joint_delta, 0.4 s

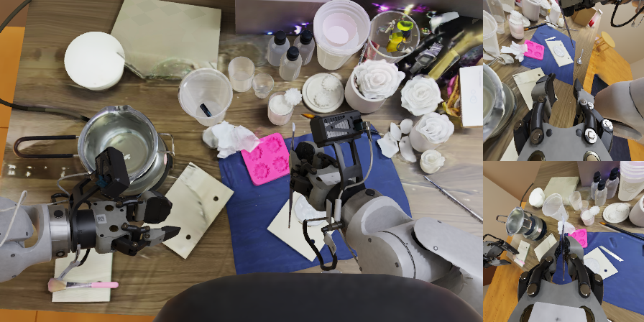R joints -45 -36 23 -127 -7 41 16, 404 -47 186, 65 53 -55, 35 -85 -40, 5. L joints -28 -53 89 -110 6 -24 53, 300 142 158, 20 -91 -37, -81 -37 46, 32. Camera 181 25 992, 25 1 -97, 5 -100 0

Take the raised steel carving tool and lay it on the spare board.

R382371527510425502351495 L647506356550429465573501
